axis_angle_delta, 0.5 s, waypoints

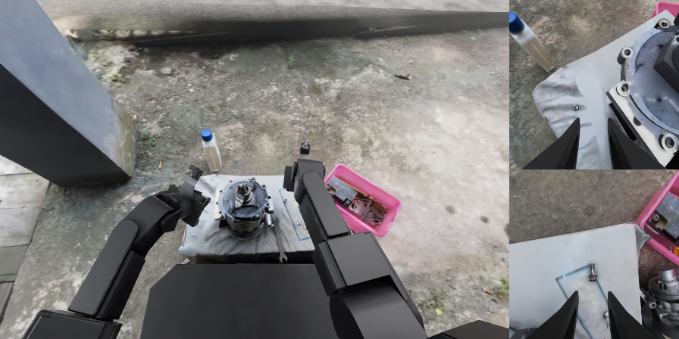R 528 -116 286, 23 -3 -97, -15 -99 0, 29. L 459 163 352, 54 -36 -76, -54 -84 2, 29. Base. Camera 217 25 934, 50 -1 -87, 0 -100 1

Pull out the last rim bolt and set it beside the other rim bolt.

right position: 0.0 0.0 0.0; rotation: 0.82 -0.03 -0.58 0.2; gripper: 2.9
left position: -4.7 -6.3 4.6; rotation: 0.78 0.62 0.04 6.6; gripper: 3.0
base: 0.0 0.0 0.0
